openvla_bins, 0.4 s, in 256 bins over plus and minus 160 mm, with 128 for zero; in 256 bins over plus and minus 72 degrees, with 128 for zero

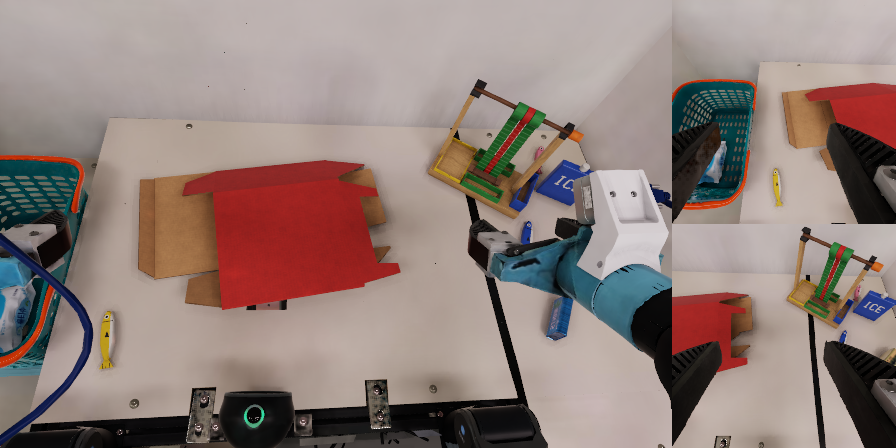R 225 8 480, -12 -34 93, 99 -3 11, 92. L -337 1 398, -8 -39 92, 100 0 9, 92. Camera 711, 10 -47 -88

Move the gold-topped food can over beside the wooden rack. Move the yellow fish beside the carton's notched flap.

143 110 147 127 132 135 255 122 136 153 121 127 124 203
